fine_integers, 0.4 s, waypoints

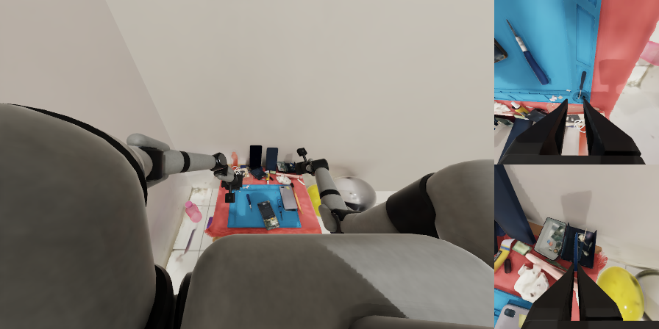R 647 -243 57, 63 19 -75, 27 -96 -1, 5. L 499 124 57, 18 -10 -98, 5 99 -9, 26. Base. Camera 64 61 674, 71 0 -71, 0 -100 0
64674,-24283,5725,-28151,-3795,-10596,463,49871,12436,5750,686,29526,-1398,2563,0,0,0

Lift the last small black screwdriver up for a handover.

64783,-24427,5786,-28179,-3784,-10652,0,49967,13222,5190,1848,29753,-537,2612,-9,-2,-3
